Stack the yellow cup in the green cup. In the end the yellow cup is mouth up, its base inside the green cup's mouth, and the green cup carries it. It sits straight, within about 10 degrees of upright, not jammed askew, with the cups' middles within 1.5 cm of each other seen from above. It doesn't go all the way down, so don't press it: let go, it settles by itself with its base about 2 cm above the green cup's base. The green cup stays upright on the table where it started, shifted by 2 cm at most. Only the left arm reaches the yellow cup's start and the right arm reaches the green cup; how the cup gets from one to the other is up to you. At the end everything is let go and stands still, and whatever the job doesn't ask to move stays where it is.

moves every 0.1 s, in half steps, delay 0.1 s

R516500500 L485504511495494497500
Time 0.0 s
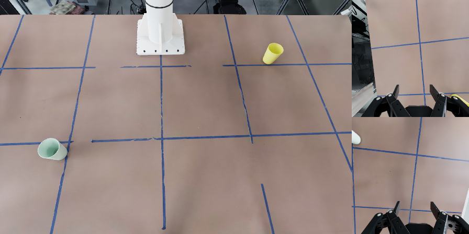C565 R296653353493599508401494487088 L707644369508600503400508505088

R533500499500502500500 L470510522489488493500
R564498497502506499500 L439518543480478487500
R594496495502508499500 L414526560473468483500
R623496494502510499500 L385532578464458479500
R643494492502512499500 L366536592456450475500
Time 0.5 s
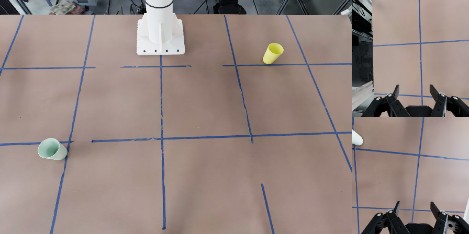C565 R303653353493599509401494489088 L701647374513599497401513497088

R658494492502514499500 L351538601451446474500
R666494493503514497500 L344538605447444471500
R670494492505514497500 L339538608445442473500
R672494493505514497500 L334536611443440472500
R672494493505514497500 L330538614441440472500
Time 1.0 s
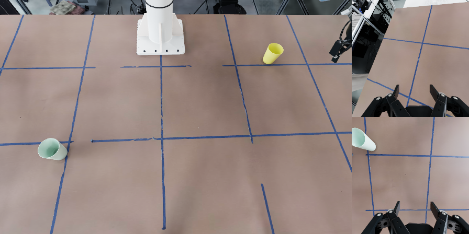C565 R325653351495599511400495495088 L681654389531593482409524467088

R672494493505516497500 L323538617439438469500
R674494493503516497500 L316540621437436469500
R674494495503516497500 L310544628434434466500
R674494495502514499500 L302546635432434466500
R674494495504514499500 L297548642429432463500
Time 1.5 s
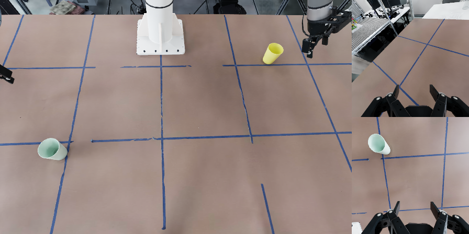C565 R351652350497599514400497504088 L662660402550582474426525438088

R672494495504514499500 L289552648427432462500
R672494493505514497500 L288554654425432460500
R660494494503514497500 L302554647429436463500
R649494496503512497500 L318556636434440464500
R620496497502510499500 L355556612445450471500
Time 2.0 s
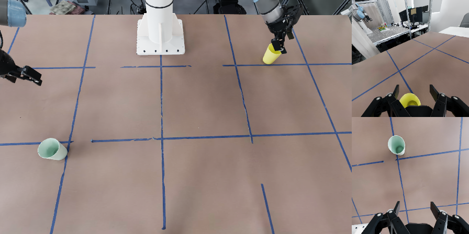C565 R376651349499599516401498511088 L638668419571565472452515414088

R595498497502508499500 L390552585460464478500
R564500498502506500500 L430536554475478486500
R539500499 L460524530485488492500
R521500499 L480514516493494496500
R510500500 L490506508
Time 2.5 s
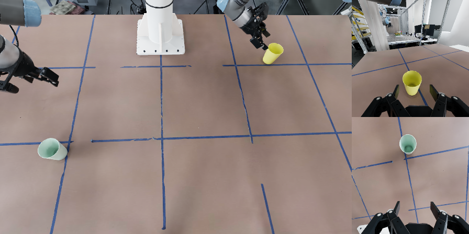C565 R390651349501599517401498515088 L623675431582551474469501405088

R504500499 L495504503
hold
hold
hold
hold
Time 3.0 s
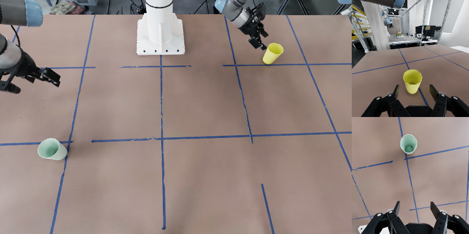C565 R391651348500599517401498515088 L622676431583550474470500405088

hold
L509514498
L515530497
L532556493
L550576487
L561578483
L566574482
L562558482
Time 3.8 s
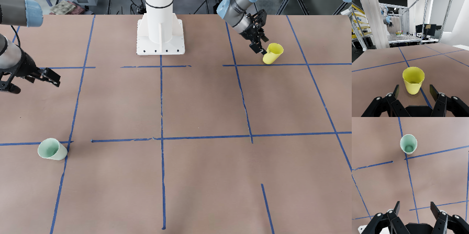C565 R391651348500599517401498515088 L627684430582550474470500405088

L555546484
L544532486
L536522488
L525514491
L518508494
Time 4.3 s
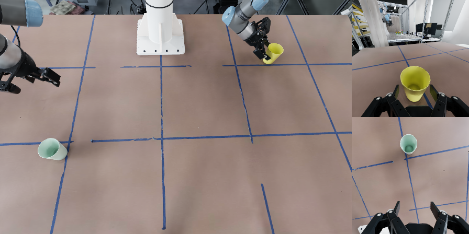C565 R391651348500599517401498515088 L634691428582550474470500405088

L512506494
L509504496
L507502497500500500460
L507500497500500500460
L505500497500500500460
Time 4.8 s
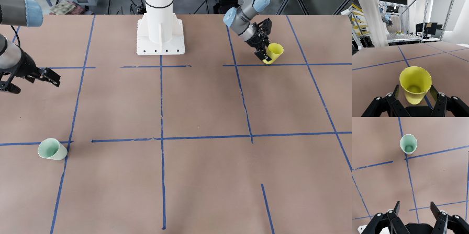C565 R390651348500599517401498515088 L635692428582551474470500405088

L504500499
L504500499500500498465
L502500499500500498471
L502500499500500498471
L502500500500500500471
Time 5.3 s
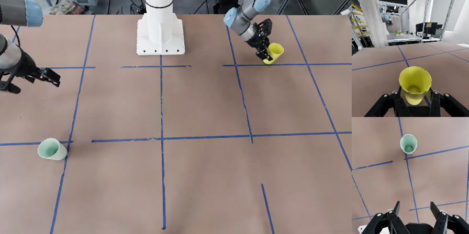C565 R390651348500599517401498515088 L636692428582550474470500405069

hold
hold
hold
R515500499 L498478500
R528500496500502500500 L496456499
R555498494502506499500 L478420487500504500490
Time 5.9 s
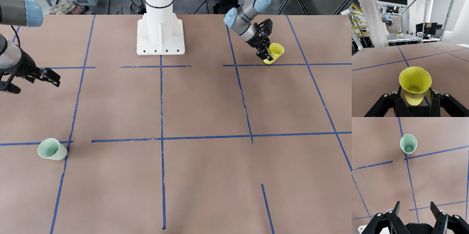C565 R391651348500599517401498515088 L636692427583550474470500405069

R580500492502508499500 L458390476500508500490
R603500489504510499500 L417390450500526500490
R622500487504512499500 L379398429500542500490
R635500486504514499500 L345424408500556500490
R641500484504514499500 L321448397500566500490
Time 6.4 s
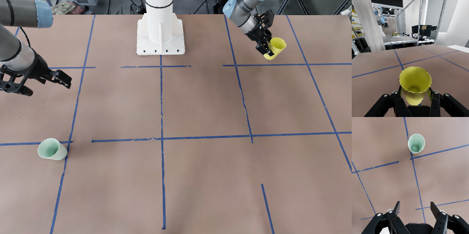C565 R403650347502598518402498519088 L628678422580550467462500408069

R643500484505514497500 L308464390500570500490
R645500485505514497500 L301474386500572500490
R647500485505514497500 L297478385500574500490
R647498485504514499500 L297482385500574500490
R649498485502514499500 L297482385500574500490
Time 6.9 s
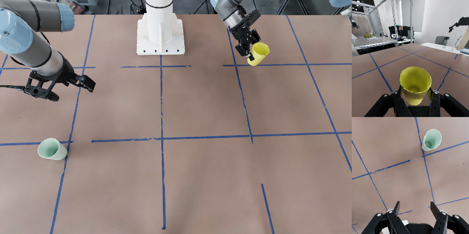C565 R424650344505598520404499526088 L600673405563550441431501427069

R649498485502514499500 L297482385500574500490
R649498485502514499500 L297482383498574500490
R649498487505514497500 L297482383498574500490
R648500489505514497500 L297480383498574500490
R648500491505514497500 L297480383498574501490
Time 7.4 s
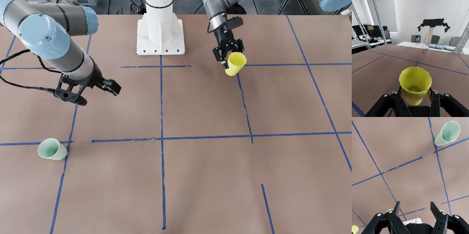C565 R446649342507598521406500534088 L570671388536551422409501459069

R649500494505514497500 L299478383498572501490
R649498496504514499500 L299476383498572501490
R650498498504514499500 L301476384496574501490
R649498502504514499500 L301476384496574501490
R650498506502514499500 L299476385496574501490
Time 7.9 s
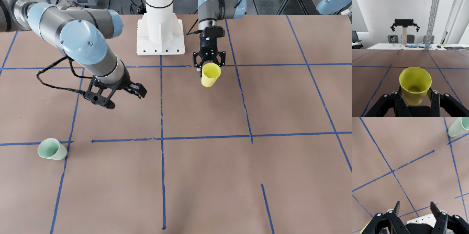C565 R468649340510597522409500540088 L540669371504552414400500496069

R650498510502512499500 L297476385498576501490
R638498516502510499500 L311478394498570501490
R627500519502506499500 L324478402498566501490
R602500520 L356480421498554501490
R582500519 L385484438498542501490
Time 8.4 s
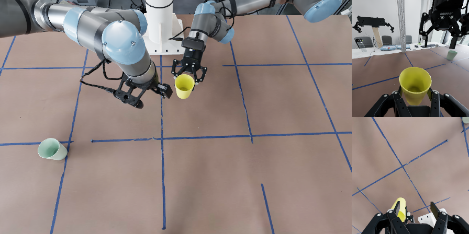C565 R489649341512597523411500546088 L511667354473551419405500532069

R554500515 L423488460498528501490
R535500510 L450492476498518500490
R521502507 L472494487498510500490
R511502505 L485496494
R507502504 L490496498
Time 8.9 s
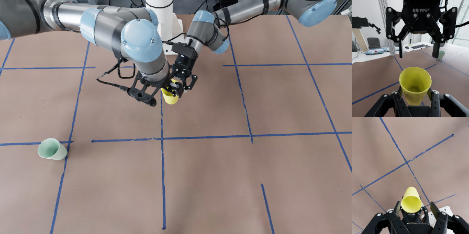C565 R496649343512597523411500546088 L500666348461550423411500546069

R505502503 L494496499
R503502503 L494498499
hold
hold
hold
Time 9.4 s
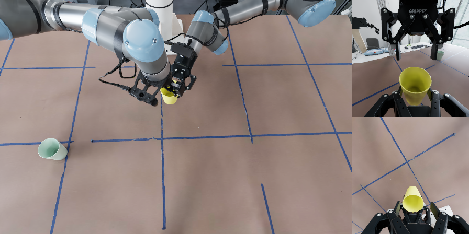C565 R497649344512596523411500546088 L499665348460550423411501546069

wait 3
R502512500
R504524501
R509542506
R514558511
R515556522
R518548529
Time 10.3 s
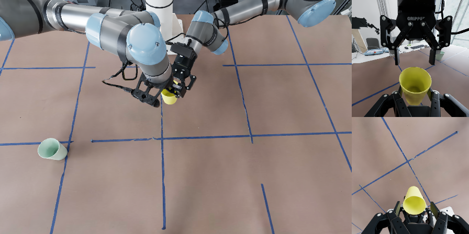C565 R499653344512596523411500546088 L499665348460550423411500546069

R516534530
R514524528
R509516523
R505510515
R502506511
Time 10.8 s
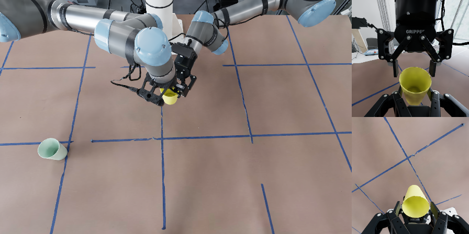C565 R501658348512596523411500546088 L499666348460550423411500546069

R501504506
R501502504500500500472
R499502504500500500472
R500500502500500500472
hold
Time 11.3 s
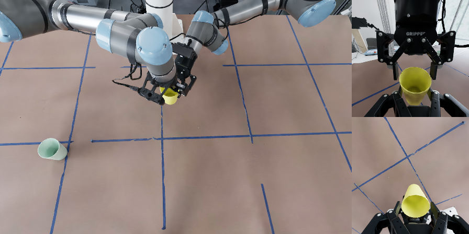C565 R502658349512597523411500546083 L499666348460550423411501546069

R500500500500500500483
R500500500500500500483
R500500500500500500483 L500498502500500500519
R500498500 L501498502500500500519
L503498505500500500519
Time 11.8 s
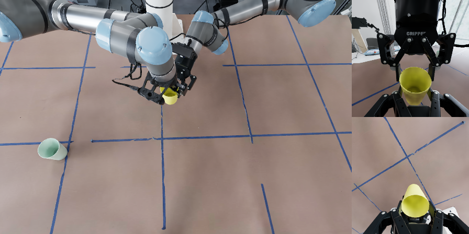C565 R501658350512597523411500546077 L499666348460550423411501546069

L503496507500500500519
R483500484 L509490516500500500517
R468500470 L515486524
R433500443 L525474543
R401498422 L533464559
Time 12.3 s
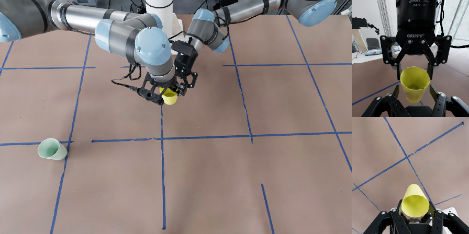C565 R500658349512596523411500546077 L500664350460550423411500546088

R365498409 L538458568
R338496403 L541454573
R315496402 L536458564
R302494405 L532464557
R296494407498500501490 L524476538
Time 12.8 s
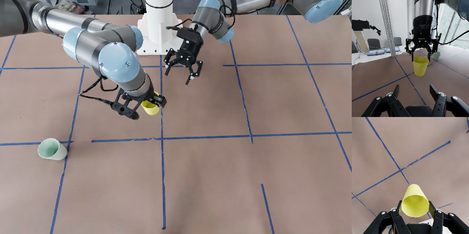C565 R480658336512596523411500546077 L505658359460550423411500547088

R291494410 L515484524
R290494412 L509492512
R288494412496500501490 L505498505
R288494412 L503500503
R288494412
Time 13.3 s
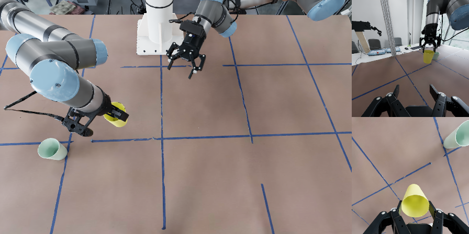C565 R449658322511597522411500546077 L507655363460550423411500546088

R288494412498502501490
R288494414
R286496413497502503490
R286498413
R301498419
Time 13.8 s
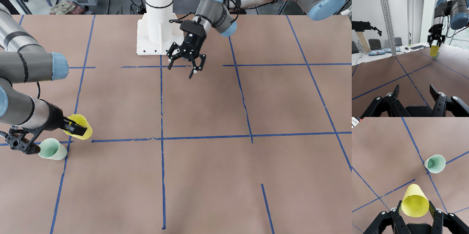C565 R418657309511597521411500546077 L507656363460550423411501546088

R316498424
R350498438
R380498452
R417498468
R447498480
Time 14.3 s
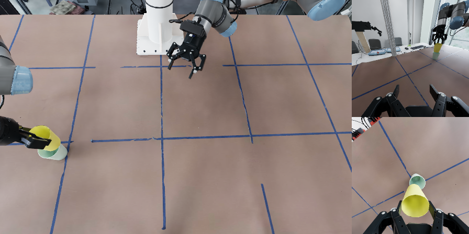C565 R393657299510597520411500546077 L507656363460550423411501546088

R470500489
R483500494
R491500496
R493500496
R495500497
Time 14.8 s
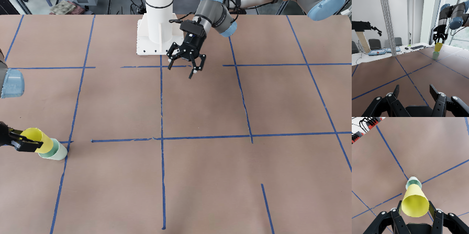C565 R389657297510597520411500546077 L507656363460550423411501546088

hold
hold
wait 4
R502512500
R504526499
R504552499
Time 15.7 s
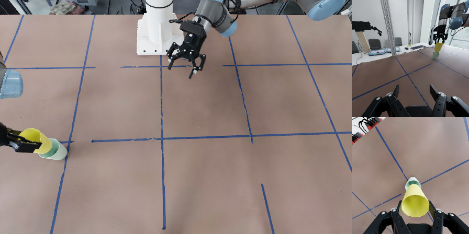C565 R388657297510597520411500546077 L507656363460550423411501546088

R506576499
R504590501
R501596502
R500588502
R499578504
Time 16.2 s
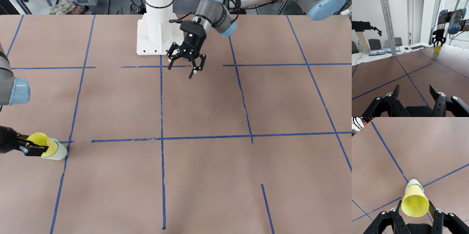C565 R389667296510598520411500546077 L507656363460550423411501546088

R499564504
R499554504
R499538504
R499526504
R499516504
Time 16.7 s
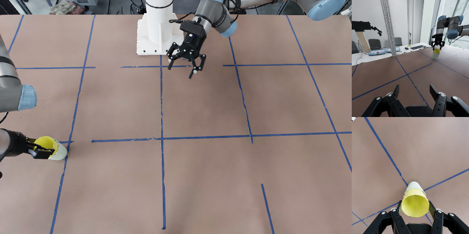C565 R389676296510598520411500546077 L507656363460550423411501546088

R499510504
R500506502
hold
hold
hold
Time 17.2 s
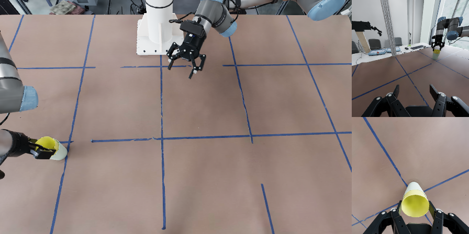C565 R389677297510597520411500546077 L507656363460550423411501546088

hold
hold
R500498500500500500514
R502498500500500500511
R502492499500500500511
R502486499500500500511
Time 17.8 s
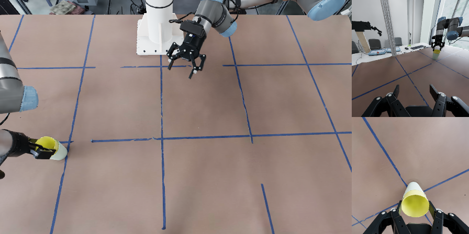C565 R388678297510597520412499547078 L507656363460550423411501546088

R502462499498500500509
R500440498
R500414498
R499398498
R498402500
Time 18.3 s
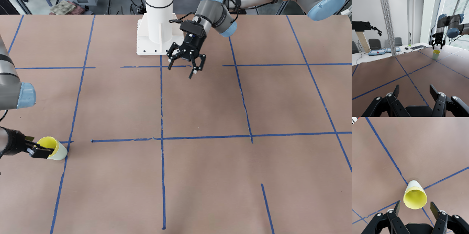C565 R389671297510598520411499546088 L507656363460550423411501546088

R498410500
R500436500
R502456499
R500474498
R500486498
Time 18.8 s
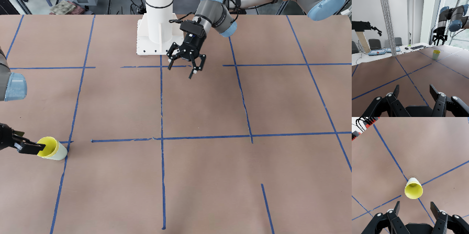C565 R389660297510598520412499547088 L507656363460550423411501546088

R501492496
R501494496
R503496497
R502496499
hold
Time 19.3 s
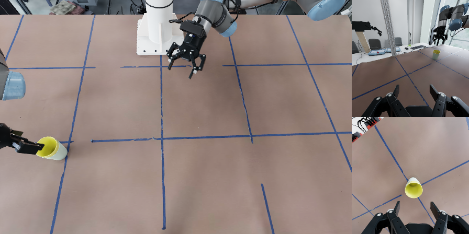C565 R389659297510598520412500547088 L507656363460550423411501546088

hold
hold
hold
hold
hold
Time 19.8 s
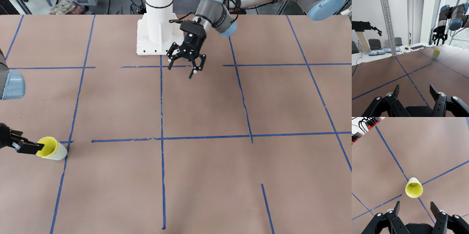C565 R389659297510598519411500547088 L507656363460550423411501546088

hold
hold
hold
hold
hold
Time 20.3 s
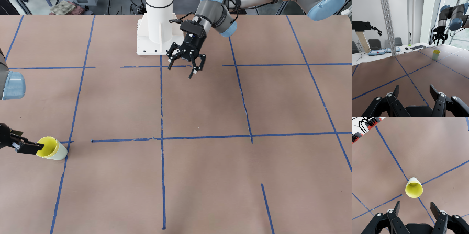C565 R389659297510598519412500547088 L507656363460550423411501546088

hold
hold
hold
hold
